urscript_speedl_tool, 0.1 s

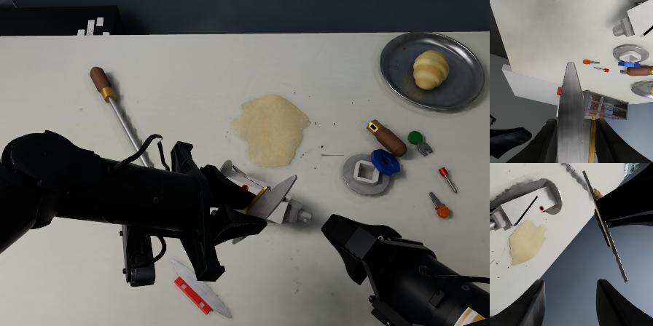R 102 404 143, -50 50 71, -61 -78 12, 36. L 4 435 182, 81 58 11, -26 19 95, 28. Camera 640, 0 87 49, 100 0 0

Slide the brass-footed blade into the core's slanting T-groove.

speedl(in_tool([0.031, 0.092, 0.054, -0.13, -0.01, -1.03]), a=5) # right
rq_move(167) # right
speedl(in_tool([0.000, 0.000, 0.000, 0.00, 0.00, -0.02]), a=5) # left
rq_move(255) # left
